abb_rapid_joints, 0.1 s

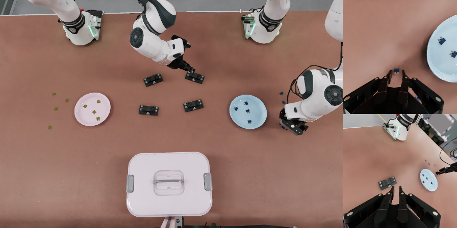R joints 31 27 31 -117 49 164 -127, 315 96 144, -13 60 -79, 68 63 37, 18. L joints 5 27 -2 -126 3 152 45, 553 561 17, 0 -1 -100, -70 -72 1, 35. Camera 869 28 1034, -35 -3 -94, -1 100 -2
T_ROB_R: MoveAbsJ [30.7,26.8,31.4,-117.0,48.6,163.9,-127.5], vmax, fine, tool0;
T_ROB_R: g_MoveTo 18.3;
T_ROB_L: MoveAbsJ [4.9,27.1,-1.6,-125.5,3.1,152.4,45.0], vmax, fine, tool0;
T_ROB_L: g_MoveTo 35.3;

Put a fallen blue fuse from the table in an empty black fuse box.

T_ROB_R: g_MoveTo 18.0;
T_ROB_L: MoveAbsJ [4.7,27.5,-1.4,-125.4,3.3,153.1,44.7], vmax, fine, tool0;
T_ROB_L: g_MoveTo 35.0;
